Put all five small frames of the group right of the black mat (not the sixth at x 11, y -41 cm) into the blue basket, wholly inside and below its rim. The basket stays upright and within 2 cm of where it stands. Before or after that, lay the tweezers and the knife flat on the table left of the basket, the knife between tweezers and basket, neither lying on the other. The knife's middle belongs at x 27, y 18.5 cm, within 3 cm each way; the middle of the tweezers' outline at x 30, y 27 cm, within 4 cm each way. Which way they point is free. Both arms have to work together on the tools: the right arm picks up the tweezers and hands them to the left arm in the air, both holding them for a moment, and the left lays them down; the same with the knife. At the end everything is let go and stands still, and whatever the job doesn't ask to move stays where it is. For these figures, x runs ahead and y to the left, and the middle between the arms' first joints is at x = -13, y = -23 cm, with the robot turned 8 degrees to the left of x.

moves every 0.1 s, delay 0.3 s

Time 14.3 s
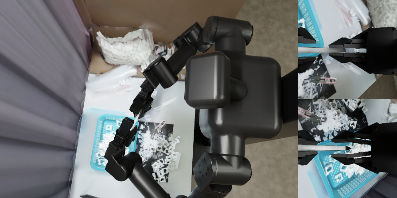C576 R482813305473582449412500547012e555767385 L476813293530577557588500453021e523755205

L499500499500500500488
L500500500500500500488
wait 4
R500500500500500500524
R501500501500500500524
R505495512503504499527 L493497488500496500490
R509490524505508497513 L487495475500492500490
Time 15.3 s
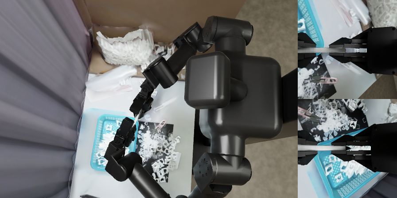C576 R482813305473582449412500547014e555767385 L476813293530577557588500453012e523755205

R508498533503520498506 L481496459500480500490
R506509540502531499500 L480498451501471499490
R515519536500534497500 L485502449501468498490
R515520533499534498500 L488504454501468499490
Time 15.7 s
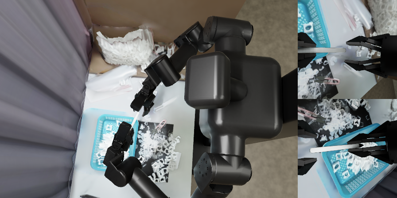C576 R484811312469584456417499556042e559767384 L472811287524576560593501462012e526753201

R519521529498535497500 L491504456501468499490
R521521527498535497500 L491504456501467499490
R525520522498535498500 L491505456501467499490
R530521519499535497500 L491505457502468499490
